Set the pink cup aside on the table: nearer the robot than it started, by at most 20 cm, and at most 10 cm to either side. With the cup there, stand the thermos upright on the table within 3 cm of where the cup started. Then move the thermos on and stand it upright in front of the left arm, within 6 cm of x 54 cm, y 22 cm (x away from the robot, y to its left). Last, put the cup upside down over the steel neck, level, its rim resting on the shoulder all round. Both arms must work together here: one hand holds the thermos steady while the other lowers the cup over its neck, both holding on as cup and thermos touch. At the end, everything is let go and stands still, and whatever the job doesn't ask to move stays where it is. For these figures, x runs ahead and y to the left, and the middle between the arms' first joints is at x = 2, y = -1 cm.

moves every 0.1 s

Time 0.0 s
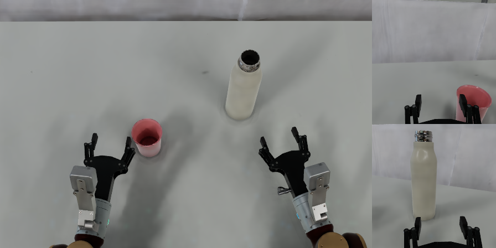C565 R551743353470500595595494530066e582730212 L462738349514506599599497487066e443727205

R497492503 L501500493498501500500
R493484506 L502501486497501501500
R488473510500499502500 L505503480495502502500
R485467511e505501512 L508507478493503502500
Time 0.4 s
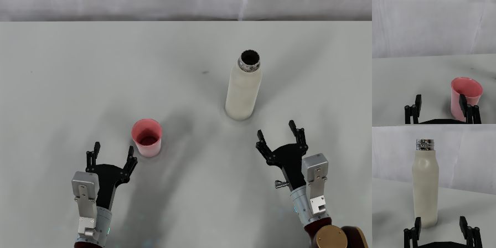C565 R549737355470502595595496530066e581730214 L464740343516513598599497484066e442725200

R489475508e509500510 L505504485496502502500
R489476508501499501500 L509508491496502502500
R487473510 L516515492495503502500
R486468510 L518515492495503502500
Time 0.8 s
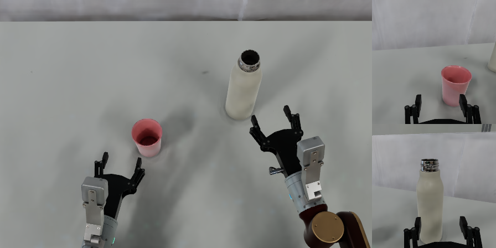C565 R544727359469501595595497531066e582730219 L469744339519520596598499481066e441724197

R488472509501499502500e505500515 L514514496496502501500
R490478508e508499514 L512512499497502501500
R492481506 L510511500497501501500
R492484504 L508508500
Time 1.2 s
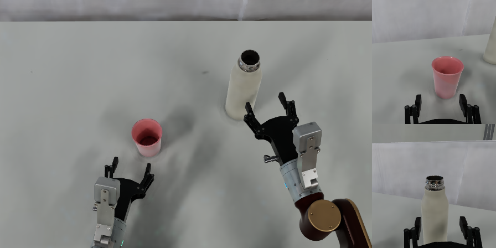C565 R541720361469501595595499531066e583730223 L473749338520524595598500479066e442724198

R495488504 L506506500499501500500
R495490503 L505505500
R496492503e507499507 L505504500498501500500
R496492503500499501500e508499508 L505505500
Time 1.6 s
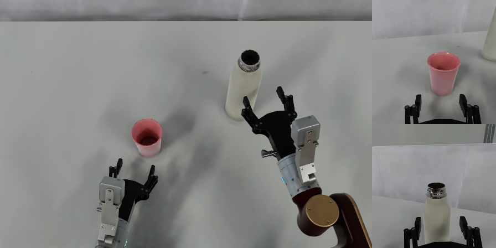C565 R539716363469500595595499531066e584730226 L475751338521526594598499478066e442724199

R496492502 L505503500
R496492502 L505504500499500501500
R496492502 L504504500
R497494501 L503502500
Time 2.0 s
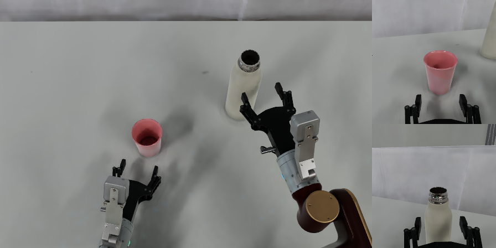C565 R538714364468501595595499532066e584730227 L476752338521527594598500478066e443725199

R498497501
hold
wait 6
R497500510 L502503510
R493500519 L505507520
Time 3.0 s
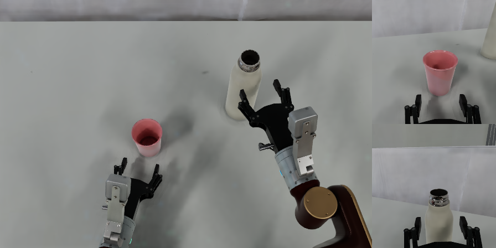C565 R537714366468501595595500532066e583730230 L477754341521527594598500478066e444726202

R490498527 L507507529
R490498529 L508506530
R493498524e502494526 L506503524
R494499519e506494522 L505501519
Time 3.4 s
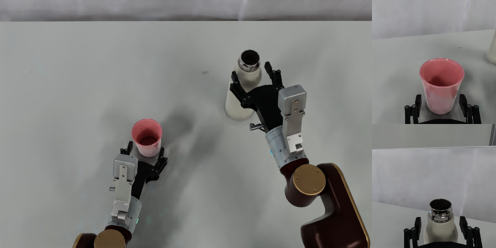C565 R534713376468500595595500532066e581728240 L480756351521527594598500478066e446729212

R495499516 L504501517
R496499511 L504500512
R498499505501500501466 L502500505500501500478
R499500502500500501466 L501500501500501500478
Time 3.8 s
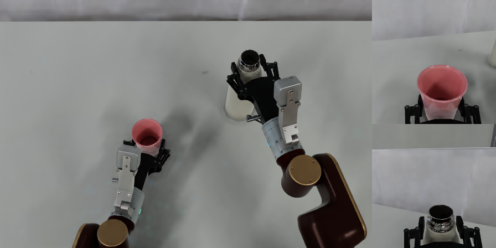C565 R532713380468500595595500532051e581727244 L481756355522527594597500478057e447730216

R500500500500500500478e504499502 L500501500500500500487
R500500500500500500484e505499501 L499501500500500500488
R499500500500500500484 L499501500499500500488
R500500500500500500484 L499501500499500500488
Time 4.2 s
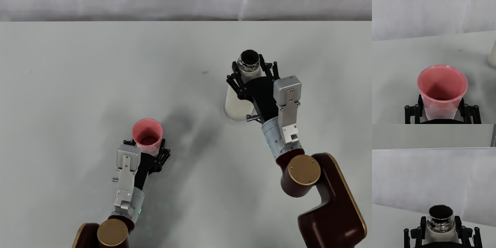C565 R532713380468500595595500532048e582727245 L481756355522527594597500477057e447730216

L499496499
L499493498
L499490498
L499489499
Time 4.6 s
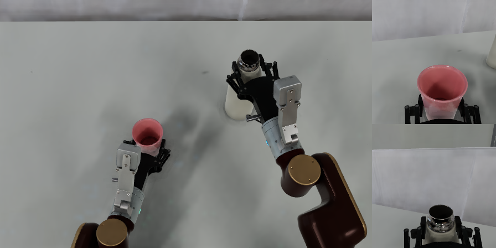C565 R532713380468500595595500532048e582727245 L481754355522528593597500477057e447730215

Re509498503 L499490500
Re510498503 L499490500
L498491499
L498494500
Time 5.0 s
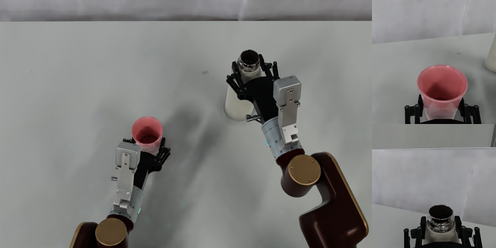C565 R532713380468500595595499532048e584726246 L481751354522528593597500477057e447730215

L498497500
L499497500
L499497501
L499497501
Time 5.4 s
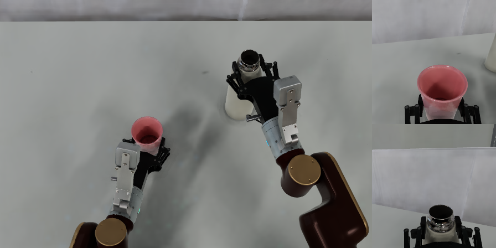C565 R532713380468500595595500532048e584726246 L481751354522528593597500477057e447730215

L499498501
L499498501
hold
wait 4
L506500493500502500490
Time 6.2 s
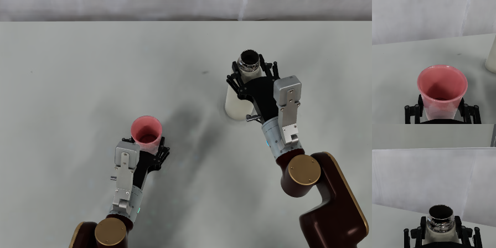C565 R532713380468500595595500532048e584726246 L481750354522528594597500477057e447730215

L512499486500504500490
L521501477500507500490
L526501472500509500490
L518502480500506500490
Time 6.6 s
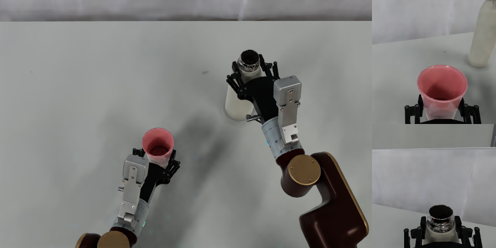C565 R532713380468500595595500532048e584726246 L487750347529527592595500470057e445728210

L518501480500506500490
Re507498502 L523501475500508500490
Re507498503 L522501476499508500490
L517508481499506500490
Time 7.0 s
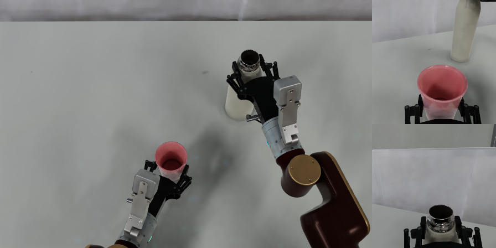C565 R532713380468500595595500532048e586726246 L495750339537527589592500461057e442727205

L516515482500505500490
L511519486499503500490
L505518492
L502510497500501501514
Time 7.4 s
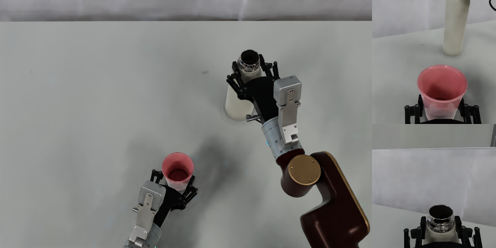C565 R532713380468500595595500532048e586726246 L498755334541527587591500458058e442726203

L502506498499501500510
L502503498499501500508
L501503499
L501502499
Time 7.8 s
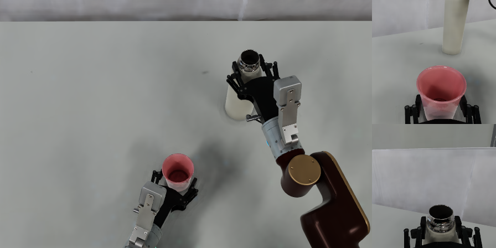C565 R532713380468500595595500532048e586726246 L499755334541527587590500457065e441726203

L501502499
L501502499
L501502499
L501502499
R498492499 L498500495
R496483498500499500490 L496499490
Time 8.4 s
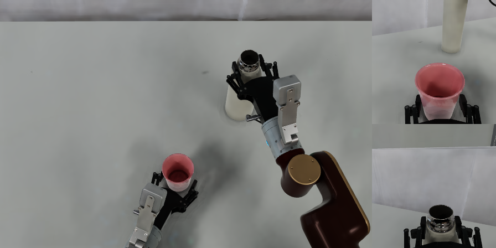C565 R532713380468501595595500532048e586726247 L499756333542528586590500457065e441725202

R484479493501496500490 L493498487
R474478489502495501490 L492498486
R467486485502494501490 L491497486
R465490484502493501490 L491496487
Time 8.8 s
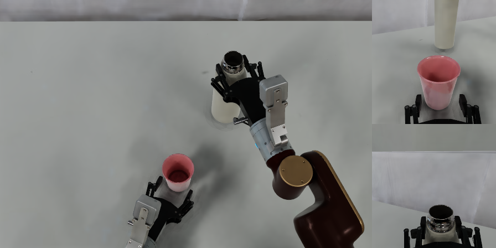C565 R522708375461501592592500539048e585726247 L496755327542528586590500457065e438722197

R471494486501494500490 L493497490
R471495486501494500490 L491494491501499499500
R468494485501494501490e499499503 L488491492502499499500
R470495486501495501490e500499504 L488492494
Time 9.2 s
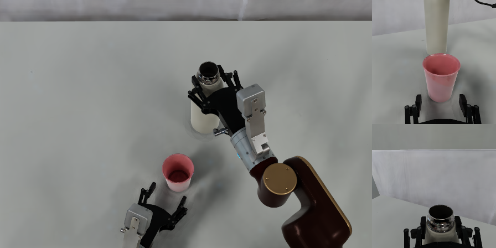C565 R509709369454502589589500546048e584726247 L492754323541527587590500457065e436720193

R471492487502494500490 L488491498502498499500
R470491487502494501490 L487487502503498499500
R471491487502494501490 L488488503503498499500
R470492487501494501490 L488488503503498499500
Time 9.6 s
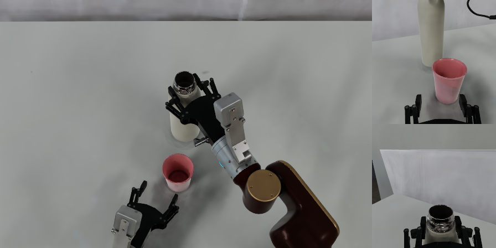C565 R498709364447502585585500553048e582726248 L488750324540523589591500459065e435718191

R469493487501494501490 L488488503502499499500
R470493487502495501490 L489488504502499499500
R471494487502495501490e498497509 L487487505503498499500
R468495486501494501490e499496511 L486485505504498498500
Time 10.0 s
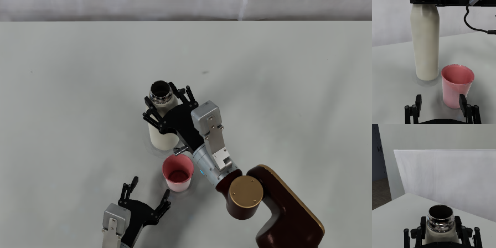C565 R488709359441501581581501559048e580725249 L484746325539521590592500460065e434717191

R477494490502495500490 L489489503503499499500
R485501494502497501490 L488488503502498500500
R488508495501498501490 L485485505503498499500
R490511495 L483482506504498498500
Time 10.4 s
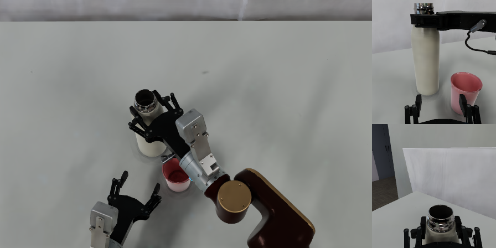C565 R480711356437501578578500563048e579725251 L479741326537517591593500462065e432716190

R495508498e505498504 L483483505504498499500
R499501500501500501518e507496507 L483483505504497499500
R500500500501499499518 L483483506504497499500
R501500501501500499514 L484482506504498499500
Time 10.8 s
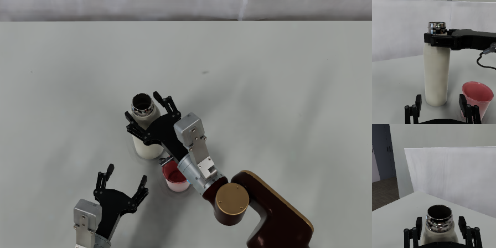C565 R479713355436500577577500564063e580724252 L472735328534511593594500465065e431716190

L484481506504498499500
R507500491 L486480506504498499500
R514500482 L488479507504498499500
R520506475499500500500e526503482 L492480507504498499500
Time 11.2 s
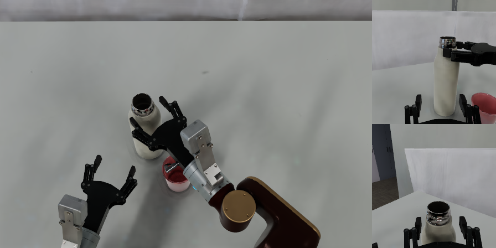C565 R483713351437500577577499563065e585725249 L467727331532506595595500468065e431716190

R522509473498500499500e528502479 L495482508503498499500
R521509473 L497484507503498499500
R520512474498499499500 L500484507503499499500
R521516475497499498500 L503486506
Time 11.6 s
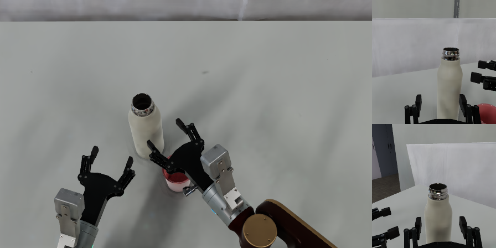C565 R491717340436503577577500564065e595725241 L466722334531503595595500469065e431717192

R522518475497500497500 L505486507502499499500
R515513483 L504490504
R515513483497500499500 L505491503
R518515479497499498500 L507491504
